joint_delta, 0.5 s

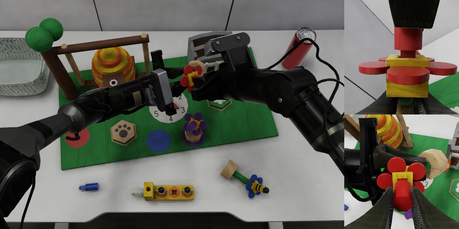R joints 29 87 -76 19 43 -7, 345 -65 292, 47 53 -71, 51 -82 -27, 17. L joints -28 109 -63 53 -45 7, 393 -46 235, 45 -88 -16, -71 -24 -66, 15. Camera -1 -8 889, 41 1 -91, 2 -100 0

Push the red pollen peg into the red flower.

R505523504505475491483 L499502499502491501485
